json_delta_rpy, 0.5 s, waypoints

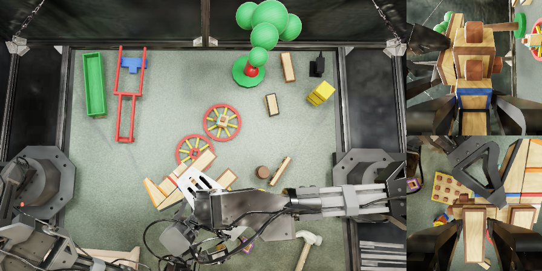R -25 -17 223, 2 5 -100, 70 71 5, 32. L -20 29 193, 97 -24 1, 2 6 -100, 31. Camera 14 -3 861, 15 1 -99, 1 -100 0

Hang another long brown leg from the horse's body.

{"right": {"position": {"x": -0.1, "y": 0.6, "z": -3.5}, "rotation": {"roll": -0.1, "pitch": 0.0, "yaw": 0.0}, "grip": 0.78}, "left": {"position": {"x": 0.2, "y": 0.0, "z": -5.2}, "rotation": {"roll": 1.0, "pitch": 0.4, "yaw": 0.2}, "grip": 0.00}}
